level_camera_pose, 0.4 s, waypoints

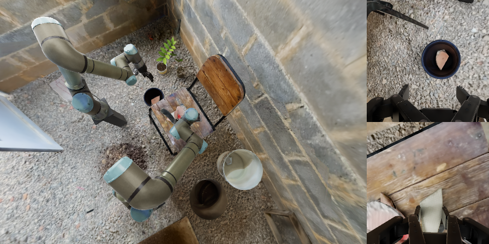R 17 1150 211, -7 100 1, 11 2 -99, 41. L -297 1206 602, 20 96 -21, -76 29 58, 87. Camera 1620, -1 98 19, 100 1 0
R504788303493600501511502401041 L426802400520596479424529558087

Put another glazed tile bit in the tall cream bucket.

R504779303493600502511503401002 L426802400520596479424528558088
